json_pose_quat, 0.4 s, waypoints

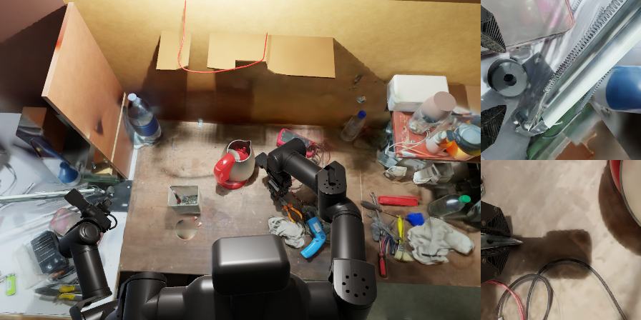R 397 -173 13, -14 -10 -98, 57 -82 1, 13. L 366 568 63, 35 35 -87, 71 -70 0, 68. Camera 39 19 1462, 34 -2 -94, -4 -100 1
{"right": {"position": [0.397, -0.173, 0.013], "rotation": [0.028, 0.951, 0.296, -0.082], "gripper": 0.013}, "left": {"position": [0.366, 0.568, 0.063], "rotation": [0.099, -0.891, -0.373, -0.239], "gripper": 0.068}}

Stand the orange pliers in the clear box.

{"right": {"position": [0.411, -0.159, 0.054], "rotation": [0.027, 0.952, 0.294, -0.082], "gripper": 0.000}, "left": {"rotation": [0.098, -0.891, -0.373, -0.239]}}
